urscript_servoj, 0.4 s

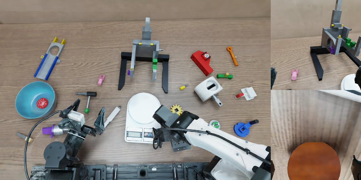R joints 46 82 36 -48 7 -55, 146 -139 34, 2 -14 -99, 99 16 0, 81. L joints -4 1 1 -3 17 -3, 232 187 197, 94 -35 -6, -34 -94 7, 90. Camera 65 26 792, 35 0 -94, -3 -100 -1
servoj([0.7983, 1.4386, 0.6335, -0.8314, 0.1291, -0.9550]) # right
rq_move(30) # right
servoj([-0.0614, 0.0252, 0.0165, -0.0601, 0.2925, -0.0542]) # left
rq_move(2) # left

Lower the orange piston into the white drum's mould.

servoj([0.7846, 1.4455, 0.6306, -0.8254, 0.1187, -0.9807]) # right
rq_move(39) # right
rq_move(0) # left
